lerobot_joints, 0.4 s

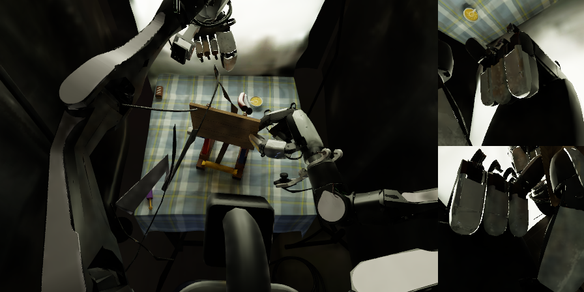R joints -43 -46 18 -131 -75 129, 339 -48 218, 25 95 17, -97 26 -3, 7, tips 45 88 64, 45 55 69, 24 75 6, 38 73 -9, 50 73 -26. L joints -14 -102 113 23 77 8, 529 17 238, -18 -72 -66, 78 31 -55, 17, tips 39 -94 71, 39 -50 73, 23 -73 11, 38 -73 -4, 48 -73 -18. Camera -12 25 755, 50 1 -86, 3 -100 1
{"right_j1.pos": -43.3, "right_j2.pos": -46.5, "right_j3.pos": 17.6, "right_j4.pos": -131.1, "right_j5.pos": -75.4, "right_j6.pos": 129.0, "right_grip.pos": 7, "right_thumb_x.pos": 44.6, "right_thumb_y.pos": 88.2, "right_thumb_z.pos": 64.2, "right_index_x.pos": 45.2, "right_index_y.pos": 55.2, "right_index_z.pos": 69.3, "right_middle_x.pos": 23.9, "right_middle_y.pos": 75.5, "right_middle_z.pos": 5.6, "right_ring_x.pos": 38.2, "right_ring_y.pos": 72.9, "right_ring_z.pos": -8.8, "right_little_x.pos": 49.7, "right_little_y.pos": 72.7, "right_little_z.pos": -26.0, "left_j1.pos": -13.5, "left_j2.pos": -101.9, "left_j3.pos": 113.2, "left_j4.pos": 22.7, "left_j5.pos": 76.6, "left_j6.pos": 8.3, "left_grip.pos": 18, "left_thumb_x.pos": 38.6, "left_thumb_y.pos": -94.1, "left_thumb_z.pos": 70.7, "left_index_x.pos": 38.9, "left_index_y.pos": -49.5, "left_index_z.pos": 72.5, "left_middle_x.pos": 22.9, "left_middle_y.pos": -72.7, "left_middle_z.pos": 11.2, "left_ring_x.pos": 38.2, "left_ring_y.pos": -72.6, "left_ring_z.pos": -3.5, "left_little_x.pos": 47.6, "left_little_y.pos": -73.1, "left_little_z.pos": -18.3}

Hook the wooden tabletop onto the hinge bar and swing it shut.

{"right_j1.pos": -44.6, "right_j2.pos": -47.8, "right_j3.pos": 18.4, "right_j4.pos": -131.5, "right_j5.pos": -76.5, "right_j6.pos": 129.8, "right_grip.pos": 0, "right_thumb_x.pos": 44.6, "right_thumb_y.pos": 88.2, "right_thumb_z.pos": 64.3, "right_index_x.pos": 45.2, "right_index_y.pos": 55.2, "right_index_z.pos": 69.3, "right_middle_x.pos": 23.9, "right_middle_y.pos": 75.5, "right_middle_z.pos": 5.6, "right_ring_x.pos": 38.2, "right_ring_y.pos": 72.9, "right_ring_z.pos": -8.8, "right_little_x.pos": 49.6, "right_little_y.pos": 72.7, "right_little_z.pos": -26.0, "left_j1.pos": -13.5, "left_j2.pos": -101.9, "left_j3.pos": 113.2, "left_j4.pos": 22.7, "left_j5.pos": 76.6, "left_j6.pos": 8.3, "left_grip.pos": 25, "left_thumb_x.pos": 38.6, "left_thumb_y.pos": -93.5, "left_thumb_z.pos": 70.5, "left_index_x.pos": 38.9, "left_index_y.pos": -50.1, "left_index_z.pos": 72.3, "left_middle_x.pos": 23.0, "left_middle_y.pos": -72.7, "left_middle_z.pos": 11.3, "left_ring_x.pos": 38.2, "left_ring_y.pos": -72.6, "left_ring_z.pos": -3.5, "left_little_x.pos": 47.6, "left_little_y.pos": -73.1, "left_little_z.pos": -18.3}
